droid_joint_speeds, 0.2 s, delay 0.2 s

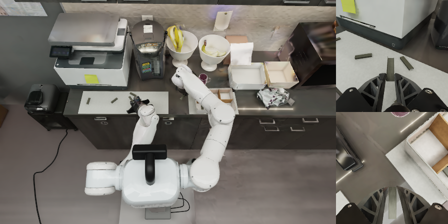R joints 0 -62 -3 -65 165 13 -84, 573 -194 68, 20 -17 -97, -63 -78 0, 12. L joints 75 -103 -67 -101 -29 43 77, 518 141 67, 71 46 -53, 55 -84 -1, 13. Camera -158 -44 1167, 48 -3 -88, -3 -100 2

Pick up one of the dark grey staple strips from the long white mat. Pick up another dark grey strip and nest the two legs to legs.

[0.02, 0.11, 0.00, -0.12, -0.01, 0.03, 0.01, 0.91, 0.05, 0.03, 0.15, -0.09, -0.02, 0.08, -0.08, 0.91]
